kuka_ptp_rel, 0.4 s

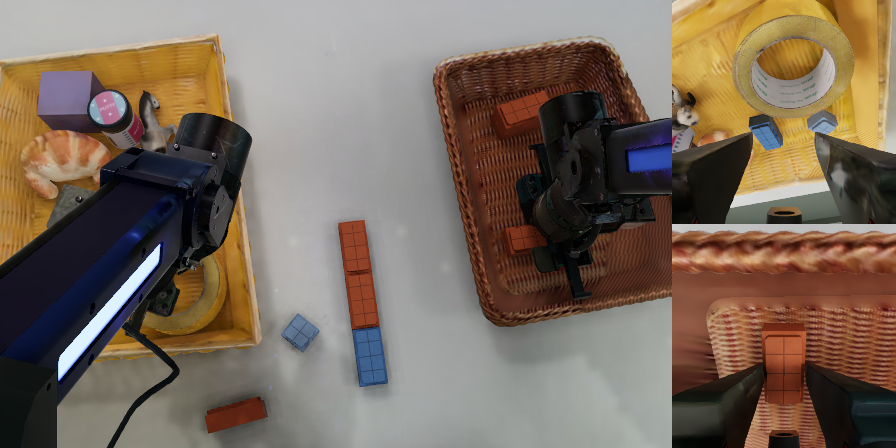R joints -10 137 65 -18 0 88, 339 -295 27, -1 0 -100, 100 -9 -1, 31. L joints -30 137 89 -42 -24 -88, 399 125 119, 16 38 -91, -87 49 6, 46. Camera 210 -22 802, 25 -6 -97, -24 -97 0

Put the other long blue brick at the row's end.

R: GRIP(0.0)
L: PTP_REL {A1 5.64, A2 7.02, A3 8.63, A4 -1.80, A5 -4.87, A6 -2.49}
L: GRIP(47.0)
